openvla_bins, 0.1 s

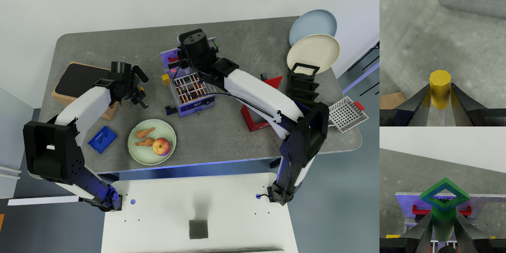R -10 -261 701, -30 -55 78, 93 -34 12, 22. L -209 -143 826, 12 -15 98, 64 77 4, 20. Camera 801, -2 -38 -92

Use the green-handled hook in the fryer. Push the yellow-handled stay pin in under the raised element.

127 129 129 127 128 126 0 128 128 127 128 132 104 0
